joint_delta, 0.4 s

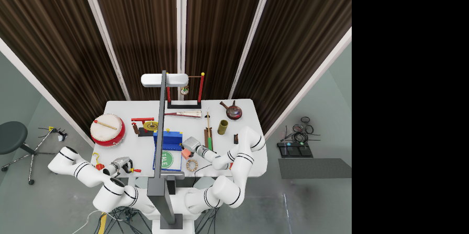R joints 64 -74 -5 -120 -41 56 -43, 315 -80 123, -26 31 -91, 77 63 0, 42, tips -11 92 122, -27 126 147, -23 74 84, -38 78 71, -54 82 61. L joints -36 -65 9 -117 36 45 20, 224 275 51, -35 -49 -80, 92 1 -40, 21, tips -6 95 113, 11 113 147, 15 79 82, 32 81 74, 49 84 68. Camera -158 -37 1309, 53 2 -85, 1 -100 -2

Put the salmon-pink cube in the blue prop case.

R561479508479507476473458t500500500i500500500 L500500500500500500500479t500500501i500499500
